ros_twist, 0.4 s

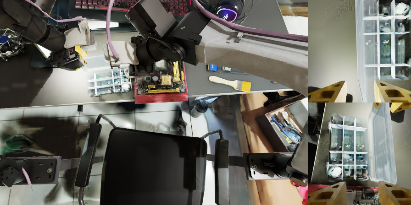R 304 73 120, 14 64 -76, 95 14 29, 35. L 339 216 99, 4 -38 -93, -99 -14 1, 30. Camera 53 -1 559, 28 -1 -96, -2 -100 1

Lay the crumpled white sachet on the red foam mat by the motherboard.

right_twist: {linear: {x: -0.003, y: 0.031, z: -0.065}, angular: {x: -0.24, y: 0.29, z: -0.03}}
right_gripper: {position: 0.036}
left_twist: {linear: {x: 0.035, y: 0.000, z: -0.015}, angular: {x: 0.07, y: 0.02, z: 0.01}}
left_gripper: {position: 0.029}
